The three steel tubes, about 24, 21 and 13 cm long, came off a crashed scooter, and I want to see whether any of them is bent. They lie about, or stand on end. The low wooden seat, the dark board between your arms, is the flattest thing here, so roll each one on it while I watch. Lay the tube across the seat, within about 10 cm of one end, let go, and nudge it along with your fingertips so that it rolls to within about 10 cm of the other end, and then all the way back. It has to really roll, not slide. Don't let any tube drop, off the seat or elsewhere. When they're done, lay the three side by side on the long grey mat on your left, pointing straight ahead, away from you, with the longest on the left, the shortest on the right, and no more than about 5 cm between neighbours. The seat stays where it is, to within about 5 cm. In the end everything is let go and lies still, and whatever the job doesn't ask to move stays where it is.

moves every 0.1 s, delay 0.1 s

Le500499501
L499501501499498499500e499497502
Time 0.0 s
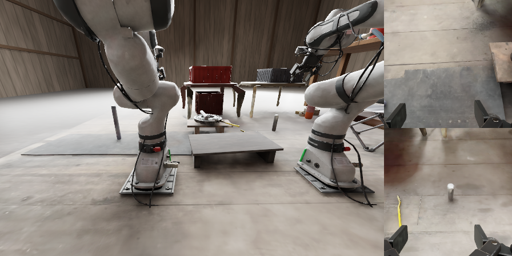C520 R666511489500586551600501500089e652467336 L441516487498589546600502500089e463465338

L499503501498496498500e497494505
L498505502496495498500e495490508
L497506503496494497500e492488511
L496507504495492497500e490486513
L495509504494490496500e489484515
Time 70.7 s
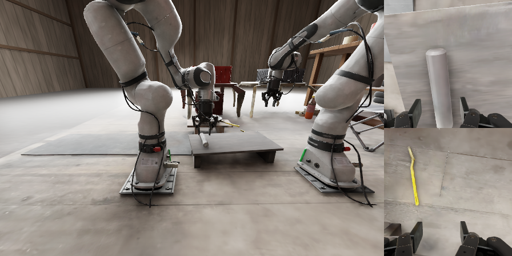C520 R633553502500600500599500514055e662439395 L516579431496598481599507511055e446440385

R467498506 L500526501500500500490
R467498506 L501515501500500500490
R467498506 L501503500501500500460
R467498506 L500502500500500500460
R468497507 L500502500500500500460
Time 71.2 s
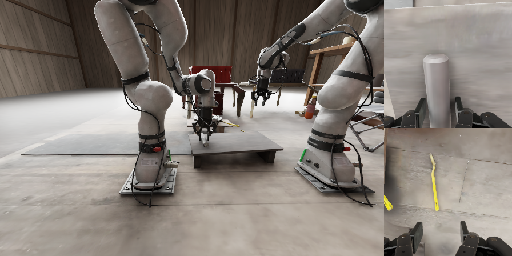C520 R617552505500600500599500514055e657438402 L516586431495598480599507511038e452439390

R467498506500501500500 L500502500500500500467
R467497506 L500502500500500500471
R467498506 L500502500500500500471
R471498506 L495489505500501500471
R473498505 L490475510
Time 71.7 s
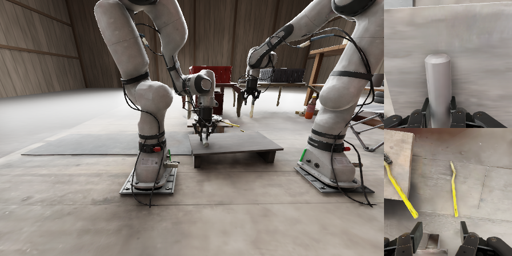C520 R600551508500600501599500513055e650439408 L516586431495598480599507510029e452439389

R479498503 L488470512501501499490
R475497504499501501505 L483480516
R470497506499501501505 L476495520500502500490
R466498507 L474498524
R466498506 L476496524500501499490e503501494
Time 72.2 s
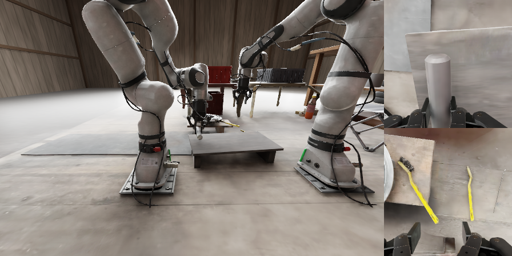C520 R584550511500600500599500513060e642440414 L506578440496598481600505508029e445441382

R467497506 L476498523e504500495
R468496506 L475499523500502499490
R468498506 L475499523
R467498507 L476499524
R468497506 L476499524501501500490
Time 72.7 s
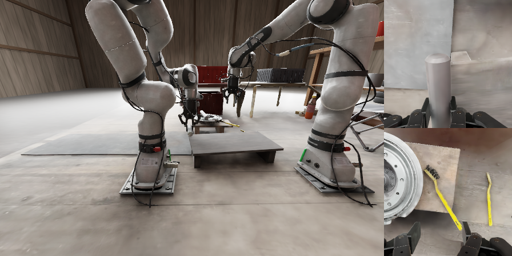C520 R568549514499600500599501512060e633443421 L494578451497598481600504506029e447440383

R467496506500501500500 L476500524
R467497507 L476500524500502500490
R468497506 L475500524
R468498506 L475499524500501499490
R467496507 L476499524
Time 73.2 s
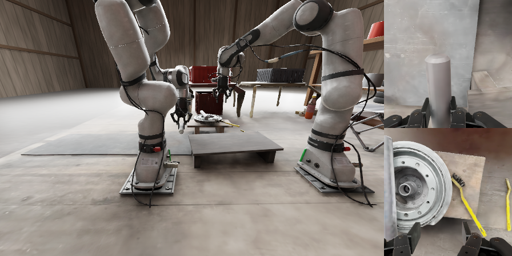C520 R551548517500600500599500512060e624448427 L482579463498598481600503504029e449439389

R467496506 L475499523500501500490
R467497507 L476503524500502500490
R468497507499501500500 L477505523
R470497506 L477505522500502499490
R482498504 L486502513
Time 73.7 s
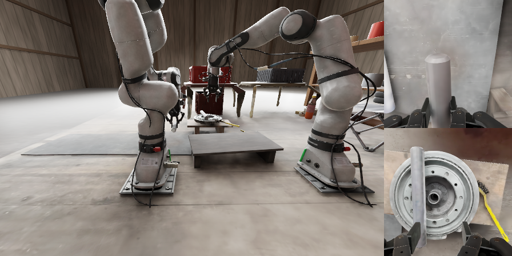C520 R536548520500600500599501511060e615454433 L470582473499598481600501502029e451438397

R486497503500500500505 L493505509
R486496502500501500505 L494509506
R483498502 L493511507
R487499503 L494507507
R491498503 L496504506
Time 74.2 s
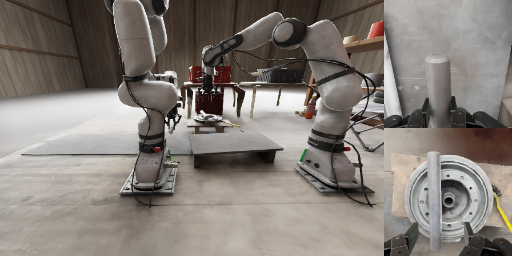C520 R528547521500600499599500510065e610460436 L466586476499598481600501501029e453438405

R492497502 L496504504
R492498501 L497504504
R492499501 L498503504
R492498501 L497503505
R493498501 L497502504
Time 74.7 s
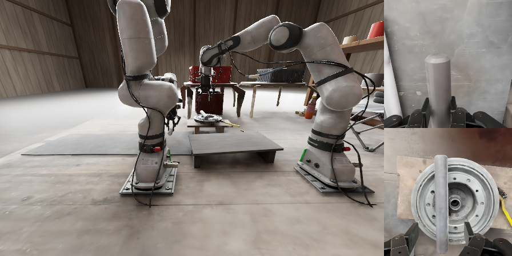C520 R524547522500600499599500510065e607462438 L465589478499598481600501501029e454439409

R496498500 L498500503
L500498502
L500498502
L500498502
L500498501
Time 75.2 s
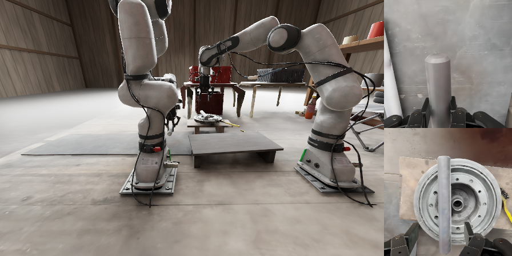C520 R523547522500600499599500510065e606464438 L464590479499598481600501501029e454439410

hold
hold
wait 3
R501515501499500500491 L500511500
R501530502499501500491 L500523500
R499532504500501500493 L500525500
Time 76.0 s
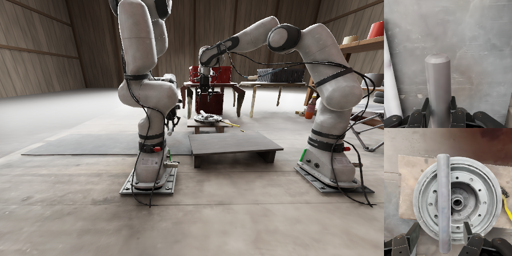C520 R523550522500600498600500510059e606464439 L464591479499598481600501501029e455439412

R498529503 L501525500
R499528501 L501523501
R499527501 L500522501
R498531501 L500516501
R498530500 L502508502
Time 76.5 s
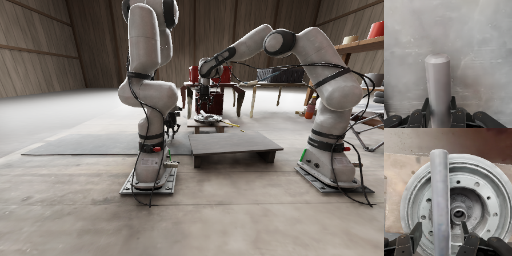C520 R523566523501600498600500509055e604467441 L464603478499598480600501501029e459442424

R499527500 L501506500
R499518501 L500507500
R498506500 L500506501
R499503500499499501489 L500503501501500500514
R499503500499499501489 L500502500501500500509
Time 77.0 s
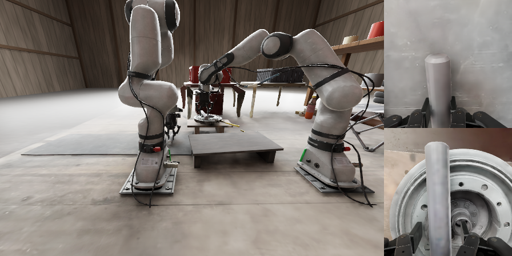C520 R523575522500600498600500509053e602470442 L464606479499598481600501501029e461443427

R499501502500500501460 L500500499500500500509
R498501501500500500460 L500500498
R498501500500500500460 L499486498
R499502500500500500465 L499472499
R500502501500500500470 L497462497500500501511
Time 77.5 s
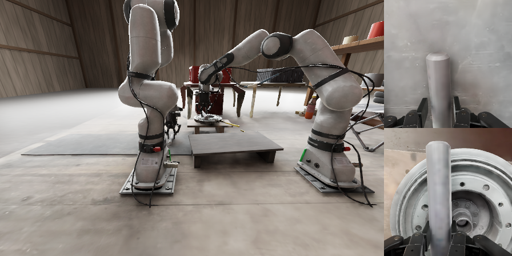C520 R523575522500600498600500509030e602470442 L464602479500598481600500501038e459442424

R500502501500500500470 L496465495500500501511
R500502501500500500470 L496476496500500501509
R500484501 L490473495500500501506
R500466501 L483468492500500501506
R499454486 L473464488
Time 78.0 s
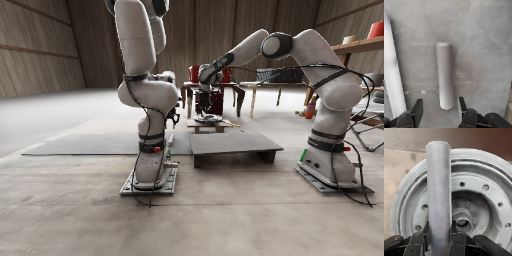C520 R523572523500600498600500509030e603468441 L461582478499598482600501501055e452439402

R498453470 L469469485
R498476460 L480487490
R498492463 L495499497
R499497468 L503506500
R498495467 L501505501
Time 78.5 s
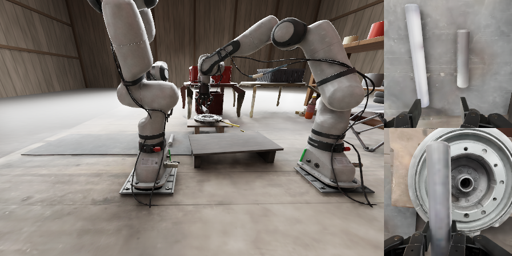C520 R521561507500600497600500509030e607459433 L453573474499598482600501501055e447439388

R497493465502500500490 L499503500
R498495466 L499503500
R499497466 L500503500
R498496466
R498495467
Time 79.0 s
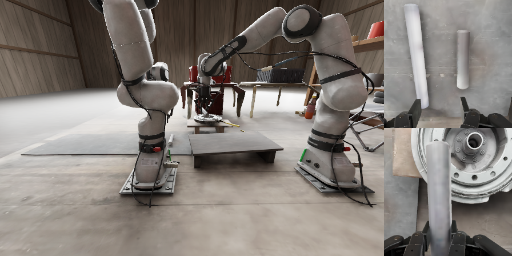C520 R520562489501600498600499509030e611453425 L453574474499598481600501501055e447439389

R497496466
R498496467
R498496467
R498496467501499501490
R498496466
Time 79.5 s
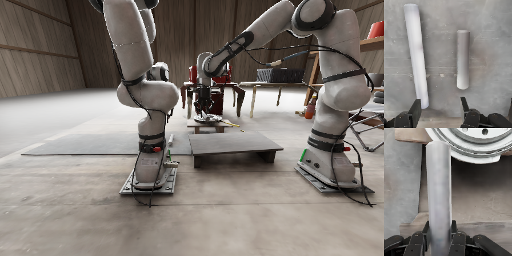C520 R518563469501600498599500510030e615449418 L453574474499598482600501501055e447439389

R497496466
R497496466
R497496467
R498496467
R498499467
